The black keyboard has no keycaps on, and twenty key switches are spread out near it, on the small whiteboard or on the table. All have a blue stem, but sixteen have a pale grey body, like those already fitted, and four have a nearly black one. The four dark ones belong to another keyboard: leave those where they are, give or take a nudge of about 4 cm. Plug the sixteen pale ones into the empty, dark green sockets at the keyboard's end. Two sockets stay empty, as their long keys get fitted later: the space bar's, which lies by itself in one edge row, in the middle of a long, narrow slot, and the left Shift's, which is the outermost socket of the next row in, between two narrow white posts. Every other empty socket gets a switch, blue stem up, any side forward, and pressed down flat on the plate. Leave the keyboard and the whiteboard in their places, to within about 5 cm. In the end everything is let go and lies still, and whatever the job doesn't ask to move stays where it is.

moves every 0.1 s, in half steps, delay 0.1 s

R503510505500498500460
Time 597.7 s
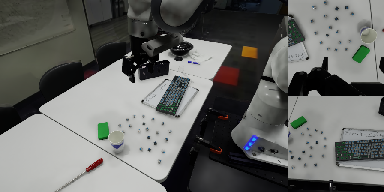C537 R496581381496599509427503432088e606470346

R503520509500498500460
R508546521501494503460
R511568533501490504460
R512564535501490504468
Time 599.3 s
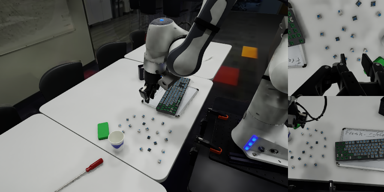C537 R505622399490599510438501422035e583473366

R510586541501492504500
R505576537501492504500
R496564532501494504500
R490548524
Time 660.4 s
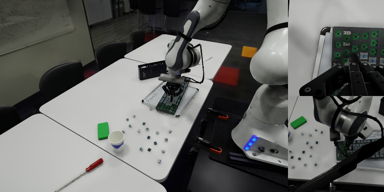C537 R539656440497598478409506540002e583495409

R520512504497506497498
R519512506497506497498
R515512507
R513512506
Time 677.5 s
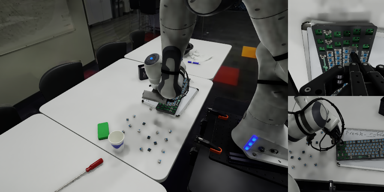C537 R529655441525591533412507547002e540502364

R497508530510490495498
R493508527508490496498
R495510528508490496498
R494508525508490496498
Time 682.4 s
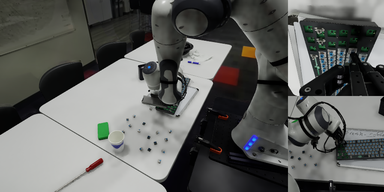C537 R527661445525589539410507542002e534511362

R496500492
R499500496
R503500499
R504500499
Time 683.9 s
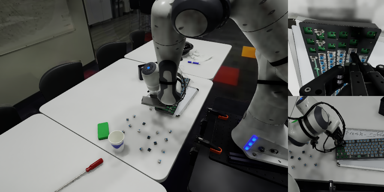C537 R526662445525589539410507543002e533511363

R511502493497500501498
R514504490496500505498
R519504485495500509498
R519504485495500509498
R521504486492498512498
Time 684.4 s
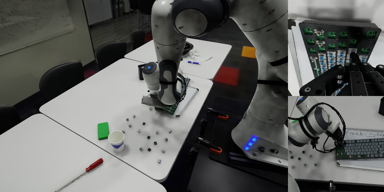C537 R527662445523589538410505543002e534511364

R522504484491498514498
R522504484491498514498
R522504484491496514498
R519504485492496512498
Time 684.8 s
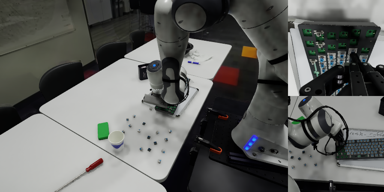C537 R527662445517592536410499544002e535510368

R516504488491496510498
R516504488492496506498
R515504486495496503498
R515504486
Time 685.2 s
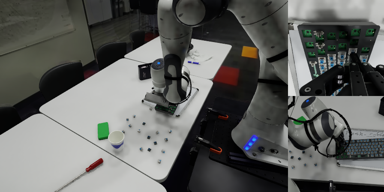C537 R527662445513593534410496544002e537508371

R515504486
R515504486
R515504486
R515504486
R515504486
R509498492498494499514
R503494497498494499509
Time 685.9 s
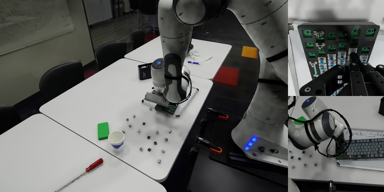C537 R527662445513593534410496544004e537508372

R504476495498494499508
R504458495
R503440490497488497500
R505424485495484494500
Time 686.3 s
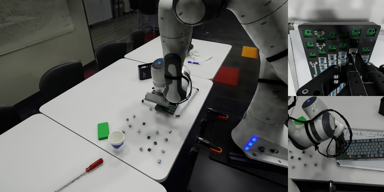C537 R527661445512593534410496544012e538507372

R507428471491470489522
R508440454488456486522
R510456440485448483520
R515466433485444481511
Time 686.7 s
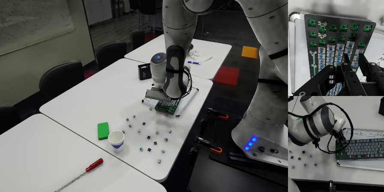C537 R526655443512594532404503529032e542501371

R513472431483444480500
R510476428483442480500
R508478427483442482500
R508478427483442482500
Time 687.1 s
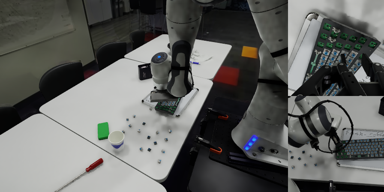C537 R527655435514595529401513502034e545498371

R510478428482442484500
R510478428482442484500
R511478430481442486500
R513478433481442486500
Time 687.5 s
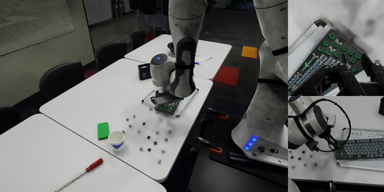C537 R527655426514596525406521475034e548495370

R513478433483442486500
R513476433483442486500
R513478433483440486500
R513478433481440488500
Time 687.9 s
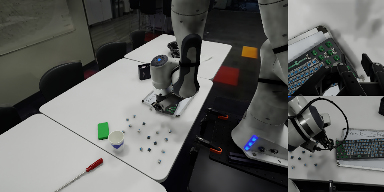C537 R526655418515597521418524449034e550492371

R514478435483440488500
R516478436483440488500
R516478436483440488500
R516478436483440488500
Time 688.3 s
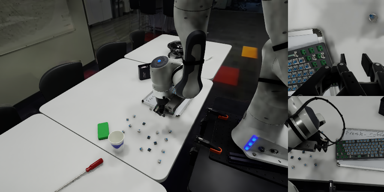C537 R526655410515597517437523426034e553490373

R516478436484440491500
R517478438484440491500
R519480439484440491500
R519480439484440491500
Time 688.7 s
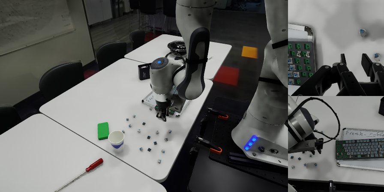C537 R526654401516598513460518410034e556489375

R519480441484440491500
R519480441483440493500
R519490441485440493500
R521502441485440493500
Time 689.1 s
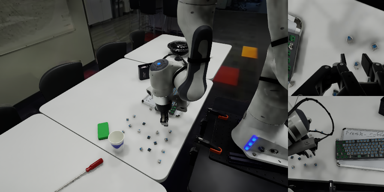C537 R526654393516598509487511401034e558488376

R521516446485442493500
R519530452487444494500
R519542460487452496500
R515546467489458496500
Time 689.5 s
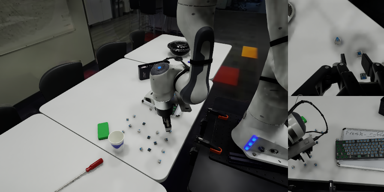C537 R528657386518598507513504401034e556489377

R507538477492470500500
R501536484493478502500
R500532487495482503500
R499524489497486503500
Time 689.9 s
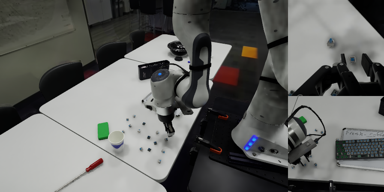C537 R528662383518598505523500403034e552493379

R502522494497488501500
R501520496499490502500
R503522499499490502500
R503522499501492504500
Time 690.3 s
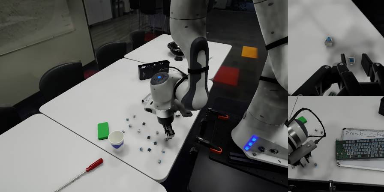C537 R528665383519598504525499403034e550496379

R503522499501492503500
R503518497501494503500
R503514497501494503500
R503508497
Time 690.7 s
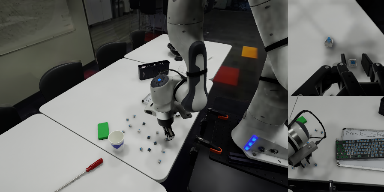C537 R528668383518598504526499403034e547498379

R503504497
R503502497
hold
R503500497
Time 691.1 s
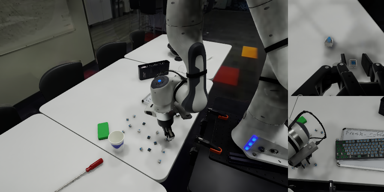C537 R528669383518598505527500404034e546499378

R503500497
R505498497
R504498499
R504498499
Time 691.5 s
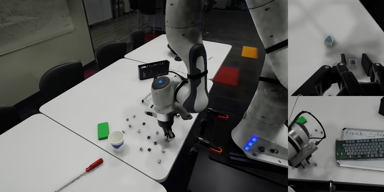C537 R528669383517598505528500404034e545500377

R504498499
R503498497
R503498499
hold
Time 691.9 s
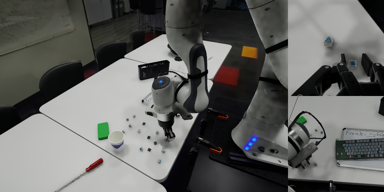C537 R528669383517598505528500404034e545499377

hold
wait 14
R499500497500500500472
R499502497500500500472
R499502497500500500475
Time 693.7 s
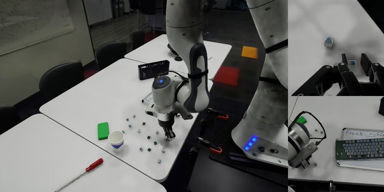C537 R528669383517598505528500404022e546499377

R499502497500500500485
R499502497500500500494
hold
hold
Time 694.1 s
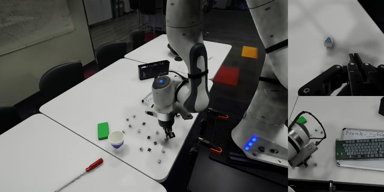C537 R528669383517598505528500404007e546499377

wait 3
R500502500500500500494
R500502500500500500494
R500502500500500500495
hold
hold
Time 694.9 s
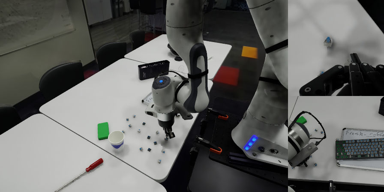C537 R528669383517598505528500404002e547498378

hold
R500462500
R500422500
R503398511499506496498
R508384528499510491498
R515404557499522483498
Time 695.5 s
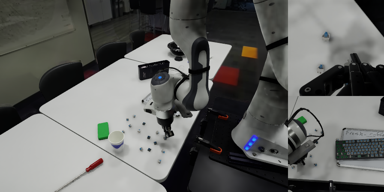C537 R526661382517598503525499403002e553493379

R522432576498530474498
R524460589497534470498
R514482595495534469498
R505494577493528475498
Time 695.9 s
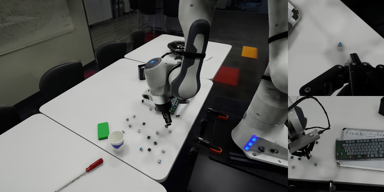C537 R529652394529596500508498400002e563487383

R499500577493528475498
R499506577494530473498
R497508568493526475498
R497510577494528473498
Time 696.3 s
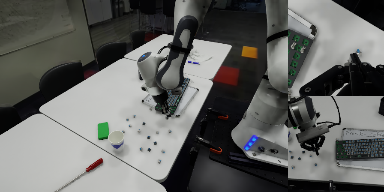C537 R530651406539592495493498400002e562490387

R499510584495530469498
R497510575496526474498
R496510580498528472498
R497512583499530468498
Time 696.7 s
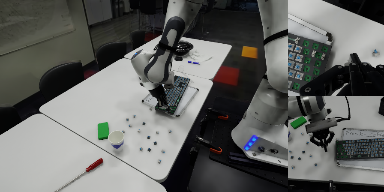C537 R531651418549586490481500402002e559495393

R496510572500528473498
R493514569500528473498
R493518561502528473498
R494518553501526475498
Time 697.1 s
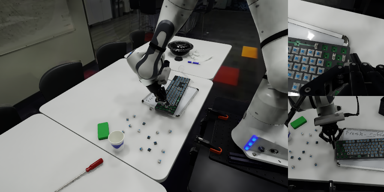C537 R532651429558580485469505405002e555503397

R493520544501522477498
R492522533500518479498
R492520525499514483498
R490518520498512485498
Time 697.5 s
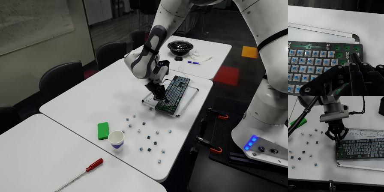C537 R532654435563575482462510408002e552510401

R492512512499510489498
R491510508499510491498
R494510506499508491498
R494512505497508491498
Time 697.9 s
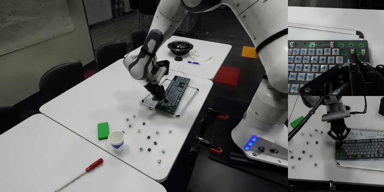C537 R532656438565574481460512409002e550514402

R495512503497508491498
R496514499498506493498
R495510496497506495498
R495504494497504495498
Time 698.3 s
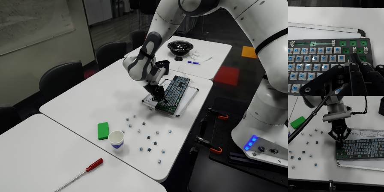C537 R532657438566572481459513410002e549516403

R495500496497504495498
R495498496497504495498
R497498497497504495498
R497500497
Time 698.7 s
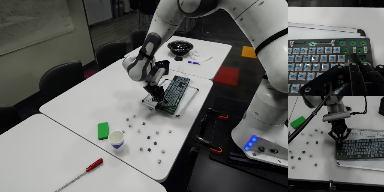C537 R531657438567572480459513410002e548517403

hold
hold
hold
hold
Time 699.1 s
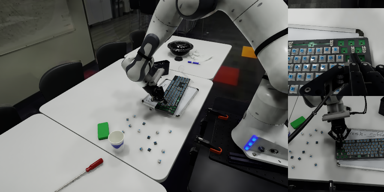C537 R531658438568571479458514410002e547519402

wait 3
R500502500
R499504502
R499506502
R499508502
R499510502
R499512502
R499514502
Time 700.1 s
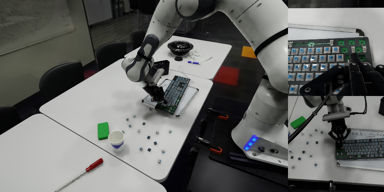C537 R531658438568570479458514410002e547519403

R499514502
R499514504
R499512504
R497512503
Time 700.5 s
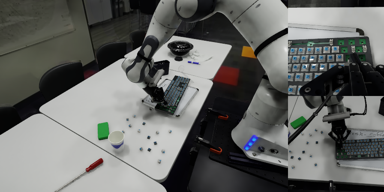C537 R531659438568570478458514410002e547520403

R497510503
R497508503
R497508503
R497506503
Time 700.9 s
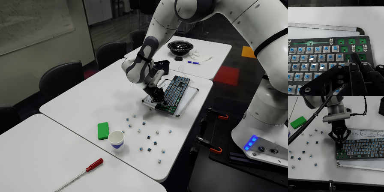C537 R531660438568570478458513410002e546521403

R497506501
R497506501
R499506502
R499504502
R497504501
R499504502
R499504502
R499504502
R499504502
R494502498
R491502495
R487502494
R485502493
R485502493
R485502493
R488502492
R490502493
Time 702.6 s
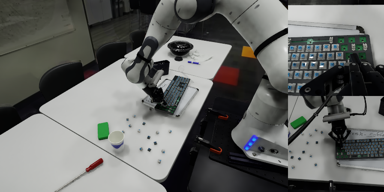C537 R530660438568571479458513410002e546521403

R492504493
R493504496
R495506496
R501506498
hold
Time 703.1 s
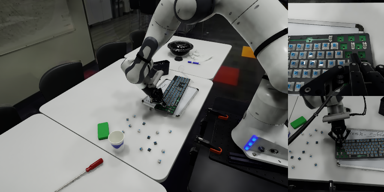C537 R530661438567571479458513410002e546521403

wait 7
R506502495497500501498
R511502493
R516504488496500507498
R521504486494500511498
R521504486494500511498
R524504484493500515498
R524504483493500517498
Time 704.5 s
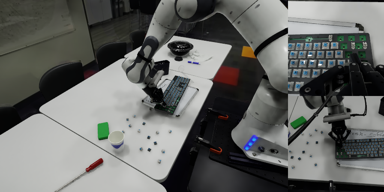C537 R530661438565573478458510410002e547520403

R524504483492500518498
R524504484492500518498
R521504486493500515498
R519506487494500513498
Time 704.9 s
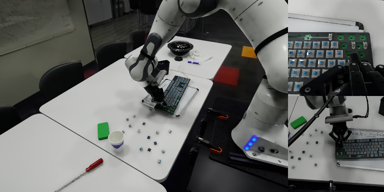C537 R530662438559577476458505410002e550517404

R519504487495500509498
R517504486496500507498
R517504486
R517504486
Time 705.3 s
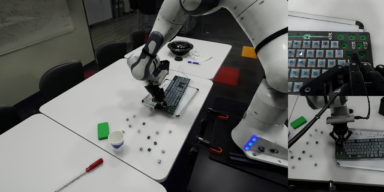C537 R530662438557578475457503410002e551516405

R517504486
R517504486
R517504486
R517504486
R511498493499500504514
R503494497499500504509
R506476495499500504508
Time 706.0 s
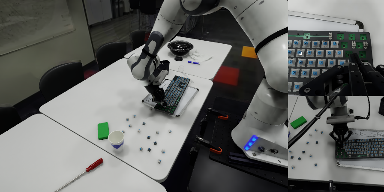C537 R530662438557579476457503410013e551516405

R506456494
R502440482496496505500
R498426472494492511500
R488430444494484519523
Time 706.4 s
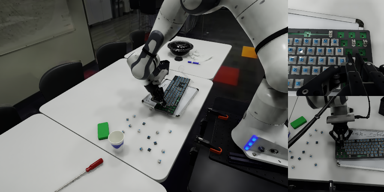C537 R528660438555580476458502409012e552514404

R481440421492478527522
R488452425495480523520
R488462417495480523511
R487468414495478523500
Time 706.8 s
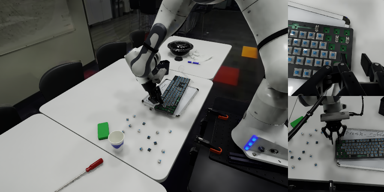C537 R522656430548585479467495406034e554507401

R483472409495476523500
R478472403497474524500
R478470403499474525500
R478470403499472525500
